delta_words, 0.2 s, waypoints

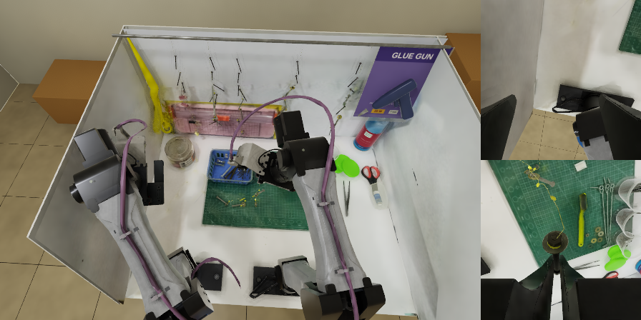R 109 634 301, -21 94 28, 29 -21 93, 6. L -250 609 242, -14 91 40, 99 10 11, 87. Camera 863, 0 87 50, 100 0 0

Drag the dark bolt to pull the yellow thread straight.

R right 23 down 28 near 6 tipnear 3 ccw 2 tipright 2 close 6 L tipaway 0
